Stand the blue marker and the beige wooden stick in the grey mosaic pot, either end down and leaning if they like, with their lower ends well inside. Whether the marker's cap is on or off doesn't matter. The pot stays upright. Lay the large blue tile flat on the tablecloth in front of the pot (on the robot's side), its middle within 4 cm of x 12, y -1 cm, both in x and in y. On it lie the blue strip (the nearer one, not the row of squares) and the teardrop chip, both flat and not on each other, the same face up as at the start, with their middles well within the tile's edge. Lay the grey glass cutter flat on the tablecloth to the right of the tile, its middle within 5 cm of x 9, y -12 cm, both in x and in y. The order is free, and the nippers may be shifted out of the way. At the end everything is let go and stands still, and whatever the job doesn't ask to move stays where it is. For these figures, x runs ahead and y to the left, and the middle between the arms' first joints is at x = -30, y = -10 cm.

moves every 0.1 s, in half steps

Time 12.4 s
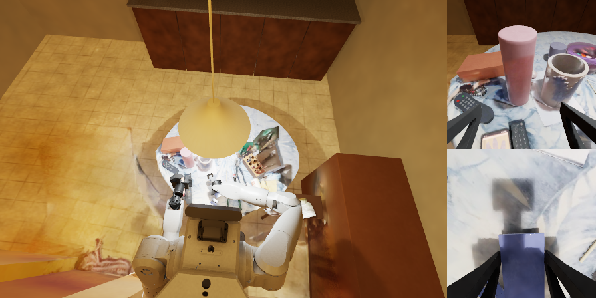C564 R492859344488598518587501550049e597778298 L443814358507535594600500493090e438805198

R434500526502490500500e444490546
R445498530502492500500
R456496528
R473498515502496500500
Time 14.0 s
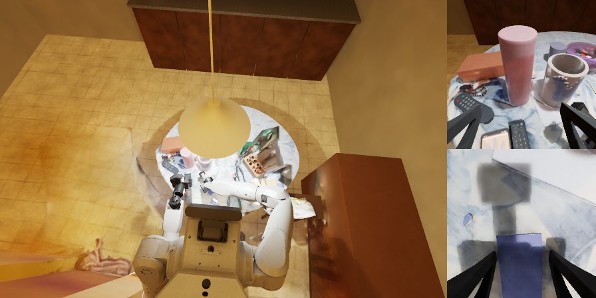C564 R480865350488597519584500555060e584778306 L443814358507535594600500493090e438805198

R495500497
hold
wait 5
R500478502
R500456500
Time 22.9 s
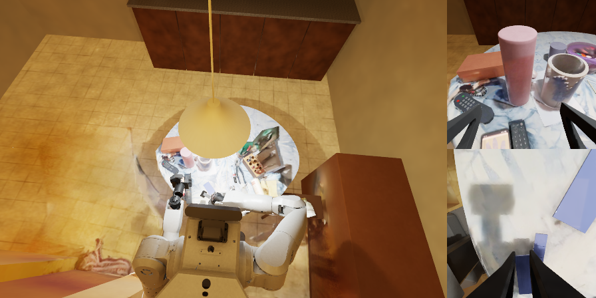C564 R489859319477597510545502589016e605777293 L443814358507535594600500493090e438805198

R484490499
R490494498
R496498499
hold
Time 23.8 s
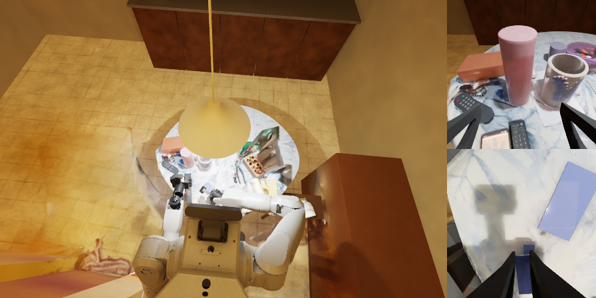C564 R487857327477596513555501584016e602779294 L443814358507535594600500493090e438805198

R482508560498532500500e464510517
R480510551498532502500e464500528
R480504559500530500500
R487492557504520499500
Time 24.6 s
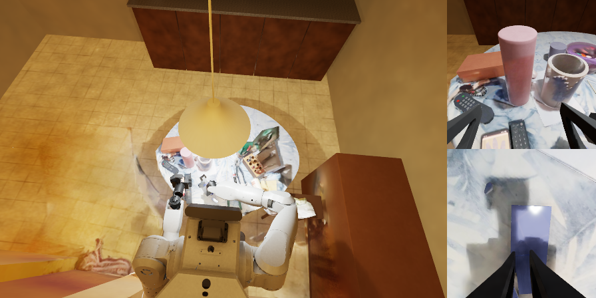C564 R482859344482597519579503561016e591781300 L443814358507535594600500493090e438805198

R496504520502506500500
R499520504e493488515
R500524502e493488515
R499516504
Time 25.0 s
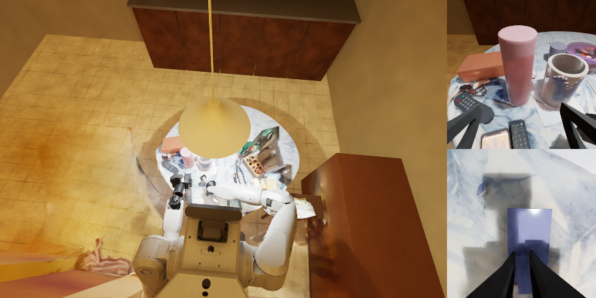C564 R482863344483597518580503560016e590780301 L443814358507535594600500493090e438805198

R497506516
R498508512502504500500
R499510506
R500512500
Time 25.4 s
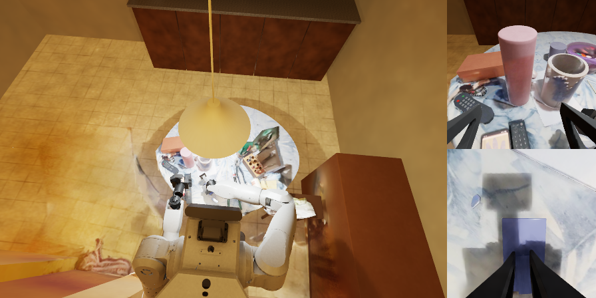C564 R482864346483597520581502559016e589780302 L443814358507535594600500493090e438805198

R500508500500500500514
R500504500500500500513
R500502500500500500509
hold
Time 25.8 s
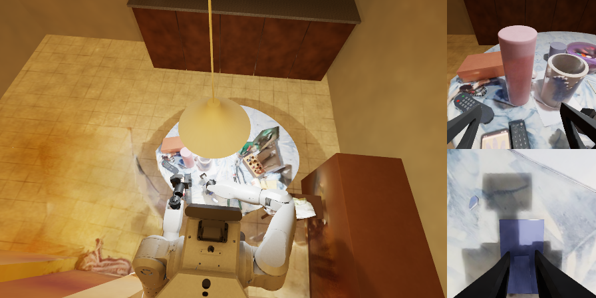C564 R482864347483596520581502559028e589780302 L443814358507535594600500493090e438805198

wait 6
R500478500
R500456500
R530458494
R560470494
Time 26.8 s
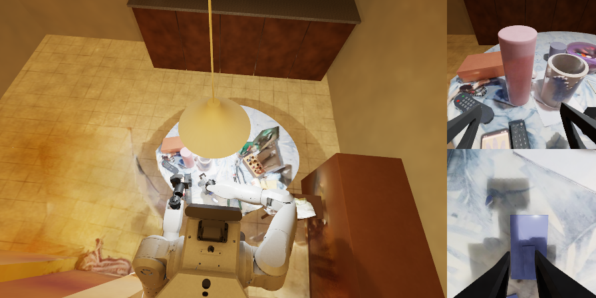C564 R482858345481596519581504559028e592779301 L443814358507535594600500493090e438805198

R591484495
R578494499
R568490495501500496531
R563482490500498498530
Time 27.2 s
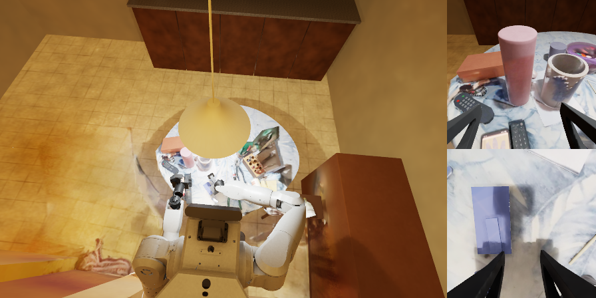C564 R496858345484597520582501558040e602775298 L443814358507535594600500493090e438805198

R570478485498498500518
R568488495
R572488498
R571484492
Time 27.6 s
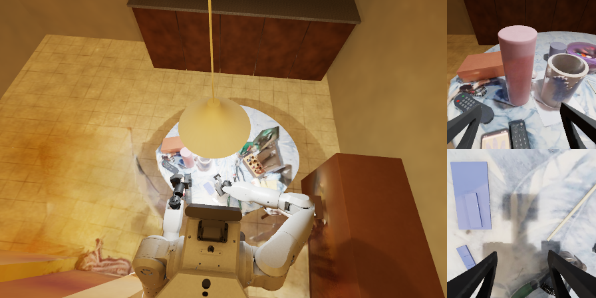C564 R508854342483597519581502558057e613770293 L443814358507535594600500493090e438805198

R574480486
R566486495
R566486495
R569484491
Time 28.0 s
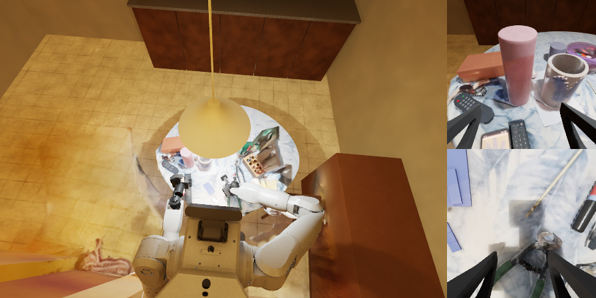C564 R519852340483597519581502559057e622765288 L443814358507535594600500493090e438805198

R576480486500500498500
R569486493e543478459
R566486495e541480459
R565484488
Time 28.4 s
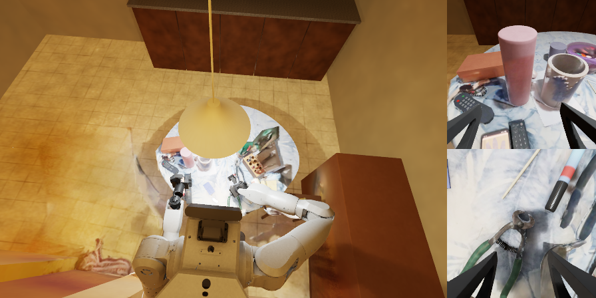C564 R530849340485597521581500558057e630760282 L443814358507535594600500493090e438805198

R574484478
R568490487
R569490493
R565488492
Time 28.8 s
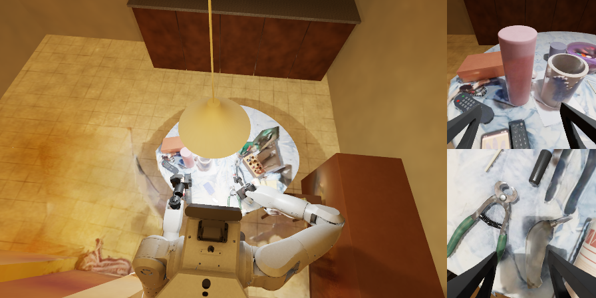C564 R543848336484597519581502559057e638754274 L443814358507535594600500493090e438805198

R563486492
R562490494e529478459
R538492495e516492473
R515510495
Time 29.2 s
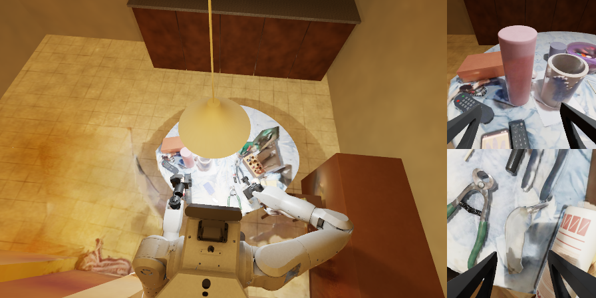C564 R553845337485597521581500558057e643750268 L443814358507535594600500493090e438805198

R502524488
R498526491
R500520500
R500514502
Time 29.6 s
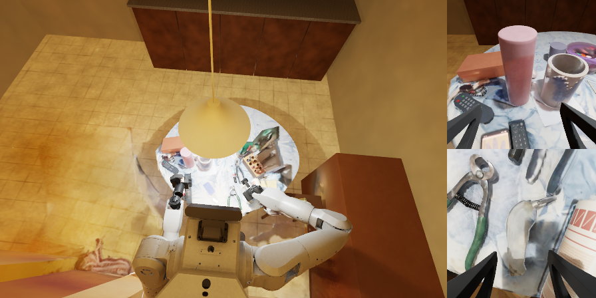C564 R553850334485597520581501559057e642751268 L443814358507535594600500493090e438805198

R500512500
R498514500
R498516500
R498512500
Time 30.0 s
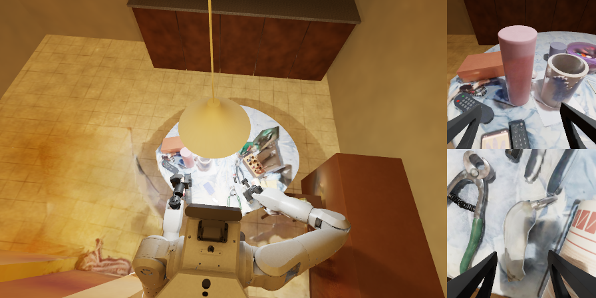C564 R553853334485597520581501559057e641752268 L443814358507535594600500493090e438805198

R498504500
R498498500e497508493
Re497508493
R499502496
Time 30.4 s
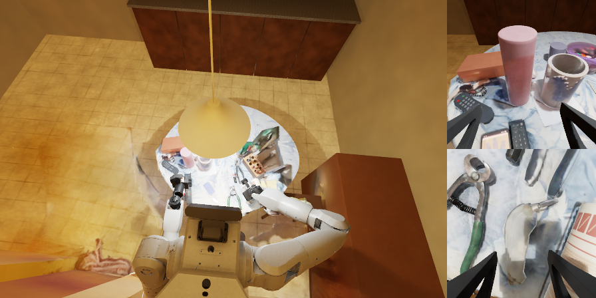C564 R553854334484597520581501558057e641754267 L443814358507535594600500493090e438805198

R501502494
R502496502
R501496504
hold
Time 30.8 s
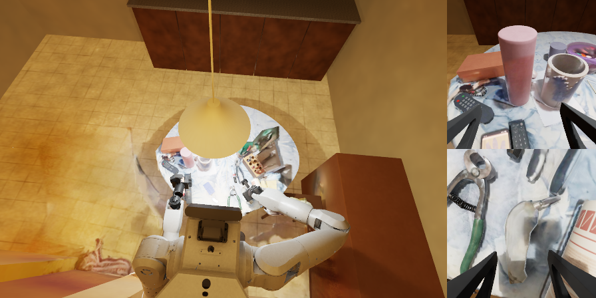C564 R553854334485597520581501559057e641754267 L443814358507535594600500493090e438805198

hold
hold
R495512495500506498500
R492528488500512498500
R487534483498516500500
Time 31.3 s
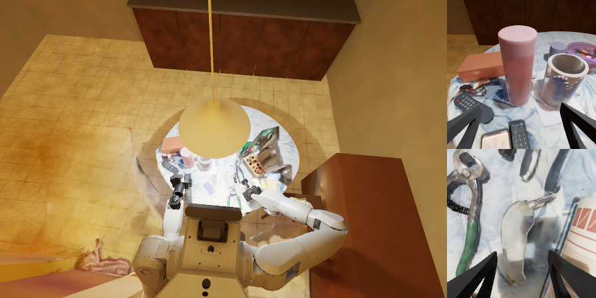C564 R553856334487597521584499554057e640755267 L443814358507535594600500493090e438805198

R485534485498516502500
R491520492500508500500
R496516501
R500516502
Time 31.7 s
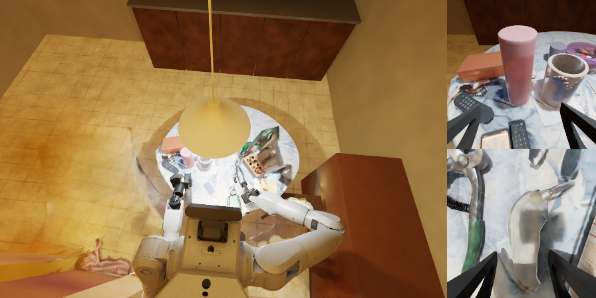C564 R551860331488597520586500550057e639758267 L443814358507535594600500493090e438805198

R499518504
R497516504
R496512501
R496514499
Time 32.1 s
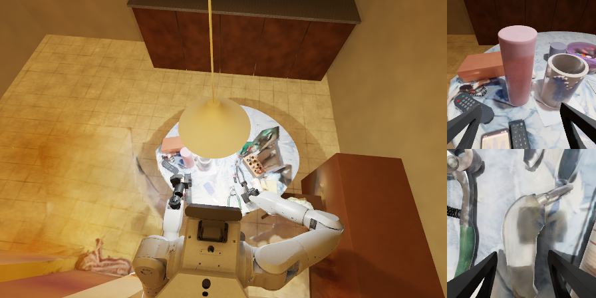C564 R552863333488597521587500550057e638759267 L443814358507535594600500493090e438805198

R496514499
R498510500
R496506499e497510493
Re498508491
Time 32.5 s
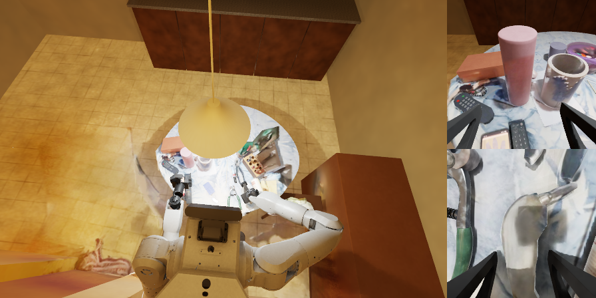C564 R552864333488597522587500550057e637760267 L443814358507535594600500493090e438805198

R497504495
R497504493
hold
hold
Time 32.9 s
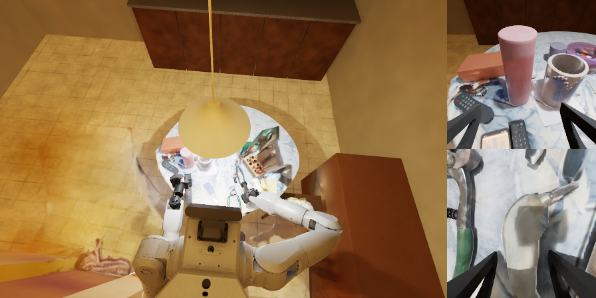C564 R551864332488597521587500550057e637761266 L443814358507535594600500493090e438805198

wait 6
R502502502
R500506500
R500504502500502500467
R500502500500500502467
R500502500500500502480
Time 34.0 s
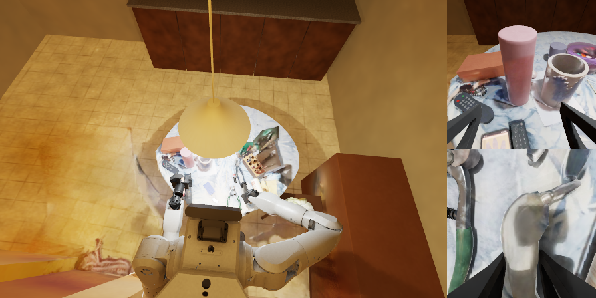C564 R551865332488597521587500550037e637761266 L443814358507535594600500493090e438805198

R500500500500500500488
R502500500500500500488
R502500500500500500488
R501488504
R500476508
R497448516
